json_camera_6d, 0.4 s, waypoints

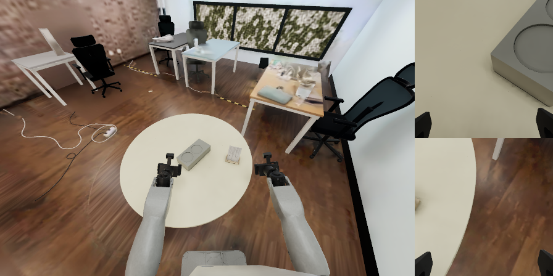R 357 171 845, 8 -17 98, 99 -12 -10, 89. L -229 177 842, -9 -15 99, 99 11 10, 89. Base. Camera 885, 1 -66 -75
{"right": {"position": [0.357, 0.171, 0.845], "rotation": [-0.137, -0.979, -0.153, 0.987, -0.122, -0.100], "gripper": 0.089}, "left": {"position": [-0.229, 0.177, 0.842], "rotation": [0.121, -0.983, -0.135, 0.989, 0.107, 0.103], "gripper": 0.089}, "base": [0.000, 0.000, 0.000]}

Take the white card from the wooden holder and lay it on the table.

{"right": {"position": [0.357, 0.171, 0.845], "rotation": [-0.137, -0.979, -0.153, 0.987, -0.122, -0.100], "gripper": 0.089}, "left": {"position": [-0.229, 0.177, 0.842], "rotation": [0.121, -0.983, -0.135, 0.989, 0.107, 0.103], "gripper": 0.089}, "base": [0.019, 0.000, 0.010]}
